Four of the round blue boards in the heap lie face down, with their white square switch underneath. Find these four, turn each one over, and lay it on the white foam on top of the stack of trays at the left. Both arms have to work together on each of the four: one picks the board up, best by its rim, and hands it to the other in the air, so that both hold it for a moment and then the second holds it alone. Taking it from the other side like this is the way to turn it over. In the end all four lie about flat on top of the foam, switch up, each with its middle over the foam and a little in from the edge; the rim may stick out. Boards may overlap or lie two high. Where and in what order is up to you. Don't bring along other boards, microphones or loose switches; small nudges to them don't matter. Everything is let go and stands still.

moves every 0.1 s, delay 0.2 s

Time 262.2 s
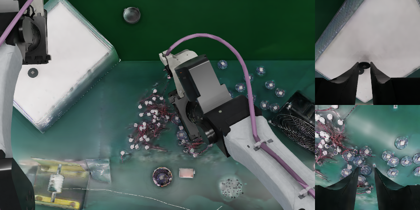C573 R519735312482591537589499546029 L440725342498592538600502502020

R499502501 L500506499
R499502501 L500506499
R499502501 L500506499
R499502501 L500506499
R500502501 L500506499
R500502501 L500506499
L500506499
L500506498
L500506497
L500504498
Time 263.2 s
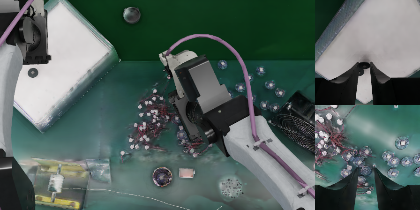C573 R519735312482591537589499546028 L440725342498592538600502502020

L500502499
hold
hold
hold
R499501500499500500492 L500499500499500500519
R499501500499500500492 L500499500499500500519
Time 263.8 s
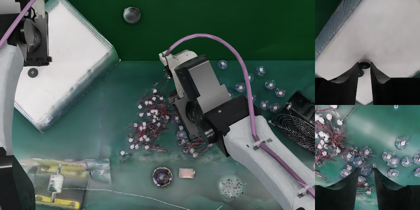C573 R519735312482591537589499546028 L440727342498593537600501502020

R500501500499500500485 L500499500500501499515
R500501498499500500487 L502500501
R500501498499500500488 L502500501
R500501498499500500492 L503499501
R500501498499500500492 L502500501
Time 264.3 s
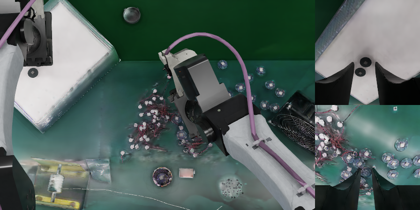C573 R519735313482591538589498546019 L439727342496593537600503503037

R500501498499500500492 L502499501
R500501498
R500501498
hold
L498499500
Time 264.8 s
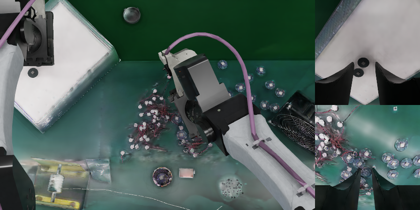C573 R519735313482591538589498546019 L440727342498593537600501502038

L498499500
L498499500
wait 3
R501497499 L499496500
R501494499501500500490 L499492500501499501500
R500488500502500501490 L499487500502499501500
R500483500504500502490 L498481501504499501500
R500477501502500505490 L499476500506501500500
R500471501501500507490 L501471499508504498500
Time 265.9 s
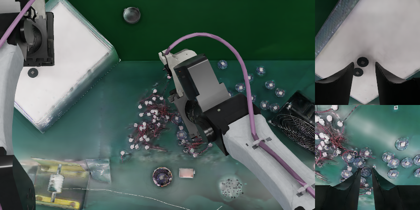C573 R519735312482591537589499546019 L440727341499593536600501502038

R497463504499501514490 L505465495512509495500
R494455511499502519490 L509459491516513492500
R489447517500502524490 L512454486518515490500
R484442520501501526490 L513454483518517489500
R481442517500501527490 L517457479518518489500
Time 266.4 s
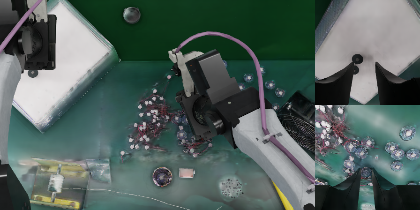C573 R520733309474593526589513543019 L443723340507589545600496493038

R479444516500500527490 L521462476517518489500
R478447514499500527490 L525463472517519488500
R478450513497500526490 L527463471517519488500
R477454511496500526490 L529463470518519488500
R477456511495501525490 L530464470518518488500
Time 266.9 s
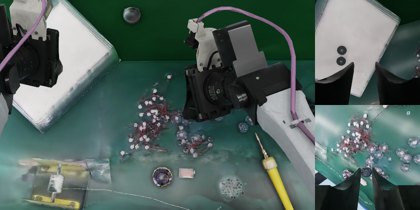C573 R514719313447583519582544537019 L451713334530575559594485470038

R477456510495501525490 L531466468517518488500
R477455510495501526490 L532468468517519488500
R477456509495501526490 L534470468517519488500
R477456509496501526490 L535472468517519488500
R478458508495501526490 L535474468516519488500
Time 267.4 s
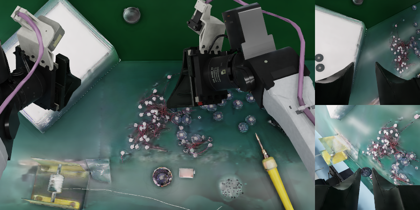C573 R505709315425566511566571526019 L462704325553555564583482447038

R479459505494501525490 L535475468516520488500
R481466500491500525490 L536477470515520488500
R483474496488500524490 L537479471515520488500
R484481492485500523490 L534482473514520487500
R484484489483500522490 L531485475512520487500
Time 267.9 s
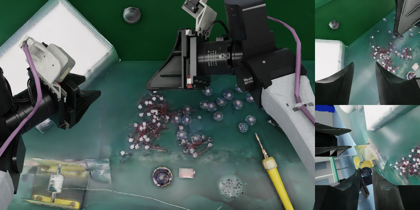C573 R496698319408538510539589521019 L473697318573531561567487427038

R488488488480499521490 L526490478510520488500
R489491487478499520490 L523499480507521488500
R491495487479498516490 L519508482502518490500
R492496489479498512490 L516511483497514492500
R494494492485499507490 L515508486494509495500
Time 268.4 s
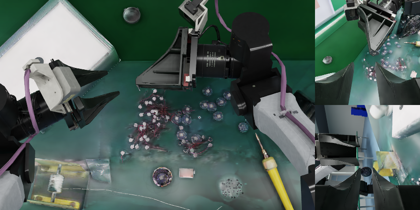C573 R491695319401508508509599513019 L482689316588505547547504412038

R496492495490500503490 L515506489494506497500
R497490496497501502490 L513503492495503498500
R497489497 L511501496497502499500
R497490497503501501490 L511500498
R497490498504501501490 L510499500
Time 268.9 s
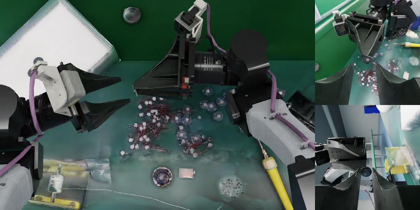C573 R490696318400503506502600494019 L487692314592501538538500408038

R497490498504501501490 L509498501
R498490499504501501490 L508497503
R500490500503501501490 L506496503
R500490500503501501490 L504495503
R501490501503501500490 L503495503
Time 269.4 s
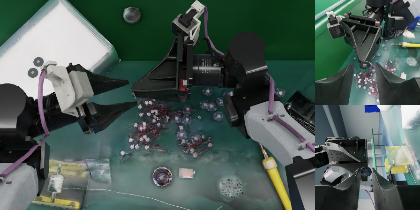C573 R489696316400502505502600495019 L490693313593501536536498407038

R501491501 L502494503
R500493501 L502495502
R500497501 L503495502
L502495502
L501495501
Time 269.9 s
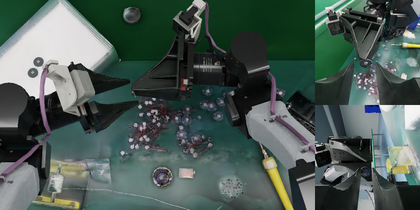C573 R489693316400502505502600497019 L491693314593501536536498407038

L500496501
L500497500
L500497499
L500497499
L500497499
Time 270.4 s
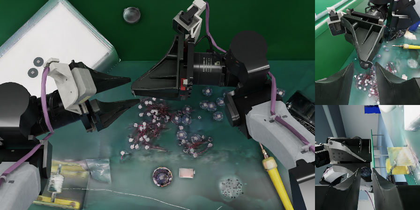C573 R489693316400502506502600498019 L491693314593501537537498407038

L500497499
L500497499
L500497499
L500497499
L500497499
L500497499
L500498499
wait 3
L500501500500500500492
L500500500500500500492
L500501500500500500484
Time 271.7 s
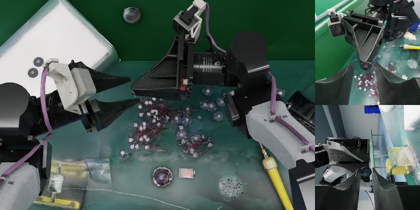C573 R489694316400502506502600497019 L491692314593501537537498407037

L500501500500500500484
L500501500500500500484
L500501501500499500487
L500501501500499500492
L500500501500499500492
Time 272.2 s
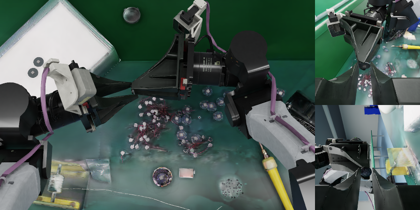C573 R489694317400502507502600497019 L491692314593501537537498407020

L500501501500499500492
hold
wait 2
R500500500500500500514
R500500500500500500512
R500500500500500500508
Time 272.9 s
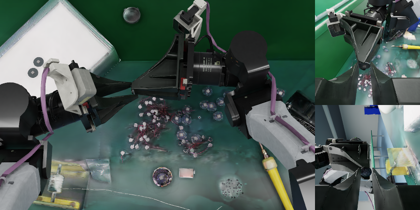C573 R489694317400502507502600497020 L491692314593501537537498407020

L500501498
L500501497
L500501497
R501499500503498499500 L499501497499501502490
R502499501506497498500 L498501497499501504490
R504497502514494495500 L496499498499500508490
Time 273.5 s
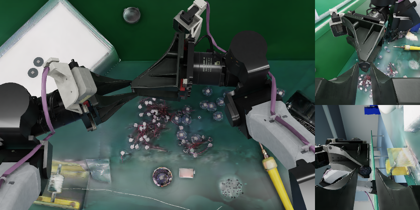C573 R489694317400502506502600497031 L491692315592501539539498408020

R507494503521492493500 L494495500502500512490
R510492503529490493500 L490491504506500514490
R514490503536489494500 L486488509510500516490
R519490504539488495500 L482489511511500516490
R521492505541488495500 L480491513511500517490
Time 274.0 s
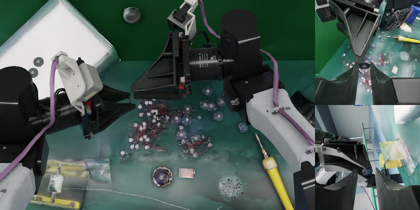C573 R490696316401515495515599502031 L489696310591520536539486409020

R521497507543487495500 L476494515510500517490
R521507509542487495500 L473495517510500517490
R521521511540487494500 L472499519509500517490
R522533512535489492500 L471506519506500516490
R523537512533489490500 L471513519503500516490
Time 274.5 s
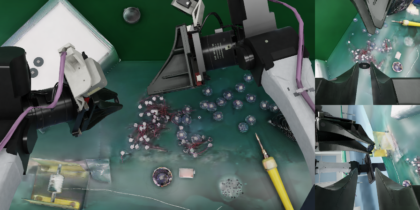C573 R497689314404526487521592532031 L484694311586536535540493408020

R524535512530490489500 L470517519500499516490
R524534511529490489500 L470517519500499517490
R525535509526490488500 L469516519500499517490
R527536507522491487500 L468518519499499516490
R528535506520491487500 L468519518498499516490
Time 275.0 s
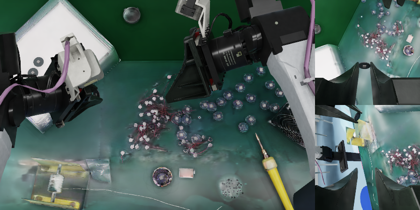C573 R505695313410542485524573563031 L475697314577554534540500408020

R529533503518491486500 L469521517497499516490
R530532498516491486500 L469521517497499516490
R530528496516491485500 L469521517496499516490
R530523496517491486500 L468522516496498516490
R530521498517491486500 L469523515495498516490
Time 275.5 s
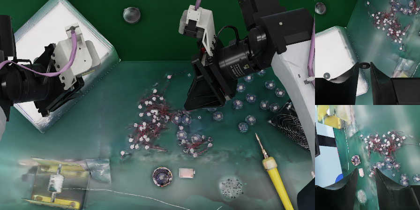C573 R513706313420558486525553581031 L465702318564570531540505408020

R530522497515492486500 L470524514495498516490
R531525497514492486500 L471524514494498516490
R531526496512492485500 L472525512494498516490
R530525495512492485500 L474525511494499516490
R529525495511491485500 L476525510494499516490
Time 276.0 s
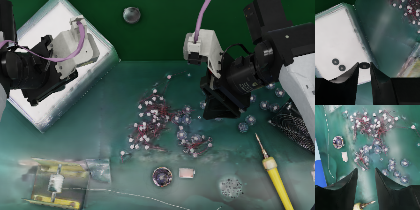C573 R522714311432572490521532592031 L456707323548583528540508409020

R529524495510491485500 L478525509493499516490
R528524496510491485500 L480526508493499516490
R527524495510491485500 L484526507493499516490
R525522495509491486500 L487525505493499515490
R520516496506493489500 L490520503494500511490
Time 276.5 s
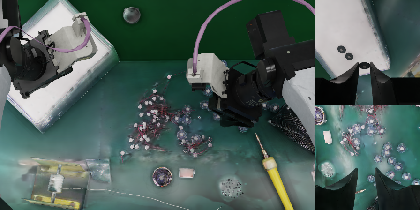C573 R531722310445584495514515598031 L447714326530592524540511409020

R518515496505494490500 L492519502494499510490
R516514497504494491500 L493518502494499509490
R515514496503495492500 L495518502494499509490
R512512497503495493500 L496518500494499507490
R511511496503495493500 L497517500494499508490
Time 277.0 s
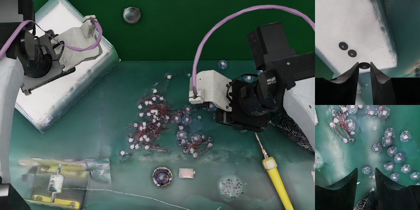C573 R537727309456590498506505600031 L444718328516597521539513409020

R510510496504494492500 L497517499494498509490
R509510495504493491500 L498517500494498510490
R507510495503493491500 L498517499494498509490
R506509495502494492500 L496516499494498508490
R505507496501496494500 L496513498495498506490
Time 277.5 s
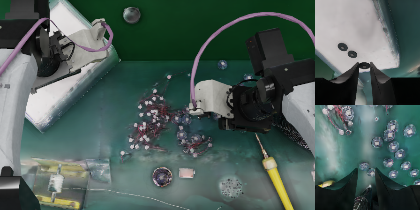C573 R540730309464593500499500600031 L444720328506598518537514408020

R504506496501497496500 L497512499496498504490
R503505496 L498511499496498502490
R503505496 L499511498496498501490
R502504496 L499512498496499500490
R501503497 L500511498496499500490
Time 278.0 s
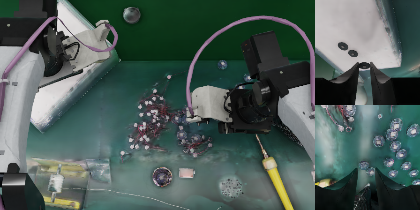C573 R541731309468595500495498600031 L443721329500599516537515408020

R500502498 L500507499
hold
hold
hold
hold
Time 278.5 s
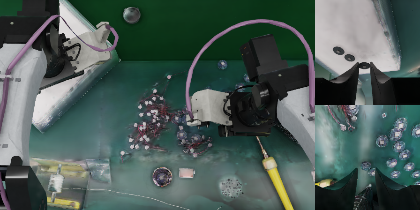C573 R542732308469595500494498600031 L443724328499599512538512408020

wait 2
R499503500499500500500 L500502500
R498506499 L500504500
R498508499498500500500 L500506499499500500490
R498509499497500500500 L500507498
R499511498496500499500 L500509498
R500512499496500499500 L500509498498500500490
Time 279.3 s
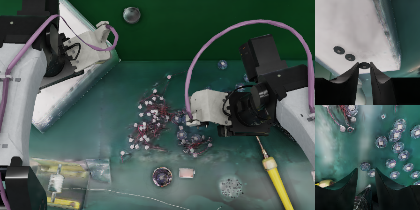C573 R541732309469595501494497600031 L443724328499599512538512408020

R500513499496500499500 L500509498
R500514499496501499500 L500509498
R501515499495501499500 L500508499
R501515499495501499500 L500506499
R501514499496500499500 L500506499
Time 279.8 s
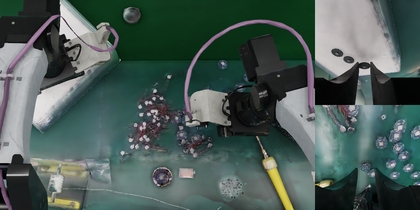C573 R541732308469595501494497600031 L443725328499599511538511408020

R500512500496501499500 L500506499
R500511500496501499500 L500506499
R500509501 L500506498
R500503502 L500505497
R500502501 L500504497
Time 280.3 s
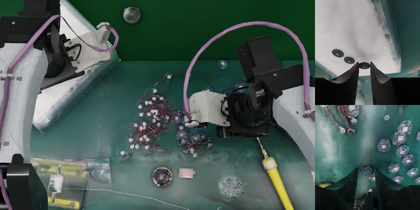C573 R541735308470595498494500600030 L443726328499599512538511408020

R500502501 L500502498
hold
hold
R501502499
R501502499
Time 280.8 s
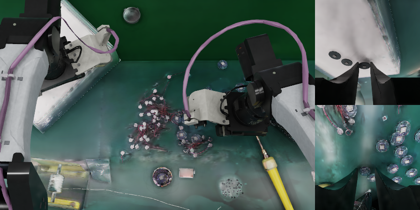C573 R541735309470595498494501600030 L443727327499599510538510408020

R501502499
R501502499
R501502499
hold
hold
R500502499
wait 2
R501502499
R501501499500500500492 L500499500499500500519
R500501499500500500492 L500499500499500500519
R501501498500500500484 L500499501500500500514
R501501498499500500486 L500499502
R501501497499500500488
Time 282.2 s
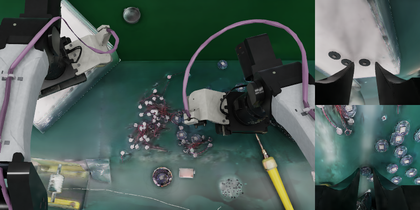C573 R541736309470595498494500600021 L443727327499599510538510408037

R500501498500500500492
R500501498500500501492 L500499502
R501501497499500500492 L500499502
R500501497
R500501497
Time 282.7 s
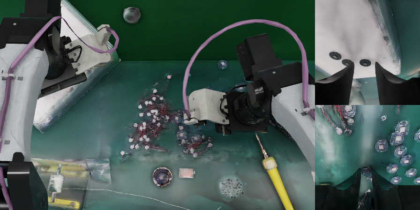C573 R541736309470595498494500600019 L443727328499599511538510408037

R500501498
R500497497500500501490 L500496500
R500494497 L500492500501500500500
R501488497502500501490 L500488501503500500500
R500483498504500501490 L500484501504500500500
R495479496503501503490 L500481499504500498500
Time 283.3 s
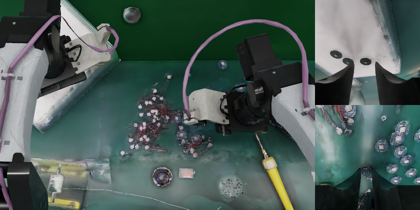C573 R541736309470595498494500600019 L443726328499599510538510408037

R489475495502502504490 L501478499504500496500
R483470497501505508490 L503473498506501491500
R477464498500508511490 L505469498508501487500
R473459501500509514490 L505465496508502485500
R469454507501510516490 L505466495509502484500
